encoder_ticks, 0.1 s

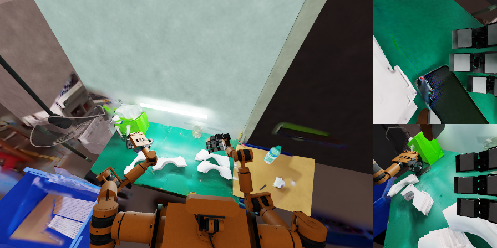R joints 137 -100 -99 -77 -10 80 83, 606 -54 218, -16 99 -3, 9 5 100, 49, tips -132 -51 134, -148 -106 132, -126 -135 130, -103 -161 117. L joints -127 -65 -37 73 45 -74 112, 618 516 25, -34 16 -93, 9 99 13, 43, tips -130 54 134, -160 129 122, -108 132 126, -85 157 115. Camera -74 73 1258, 63 4 -78, 8 -100 1
3612,906,919,1168,1939,2963,2996,49,-132,-51,134,-148,-106,132,-126,-135,130,-103,-161,117,605,1305,1622,2879,2560,1207,3321,43,-130,54,134,-160,129,122,-108,132,126,-85,157,115

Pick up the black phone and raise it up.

3612,906,919,1168,1939,2963,2996,49,-132,-51,134,-147,-106,132,-126,-135,130,-103,-161,118,605,1305,1622,2879,2560,1207,3321,32,-130,55,134,-160,128,117,-98,121,122,-75,146,111
